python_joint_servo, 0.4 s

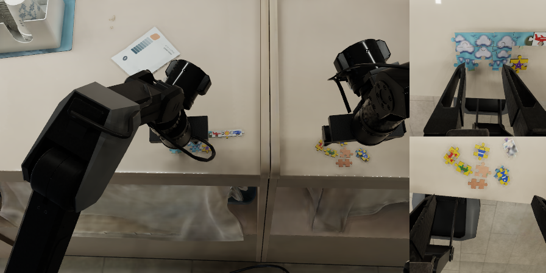R joints 22 133 -92 41 -3 14, 399 -178 88, 20 3 -98, 13 -99 0, 91. L joints -27 146 -97 33 3 -32, 414 130 32, 20 1 -98, 7 -100 1, 33. Camera 18 -7 862, 44 11 -89, 7 -99 -8
right.servo_j([0.387, 2.329, -1.614, 0.722, -0.045, 0.241])
right.gripper.move(0.091)
left.servo_j([-0.477, 2.541, -1.699, 0.573, 0.059, -0.550])
left.gripper.move(0.033)

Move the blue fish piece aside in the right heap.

right.servo_j([0.385, 2.425, -1.706, 0.794, -0.090, 0.789])
right.gripper.move(0.031)
left.servo_j([-0.481, 2.542, -1.702, 0.578, 0.062, -0.553])
left.gripper.move(0.034)
